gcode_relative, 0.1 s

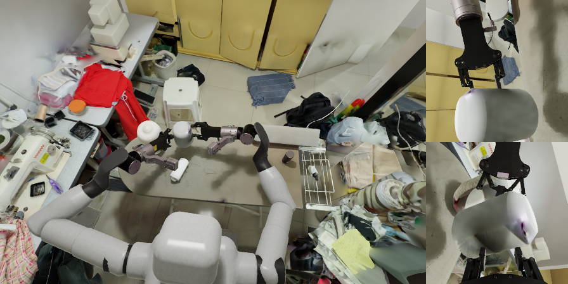R 545 62 192, 15 95 -29, 48 19 86, 43. L 506 165 192, 73 -48 -48, -53 4 -84, 0. Camera 19 -47 1144, 45 2 -89, 7 -100 2

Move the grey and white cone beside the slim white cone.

T1 G91 G1 X0.8 Y-0.5 Z-6.1 A0.0 B0.1 C0.2 S43.5
T2 G91 G1 X0.3 Y-0.8 Z-6.0 A0.0 B0.0 C0.2 S0.0
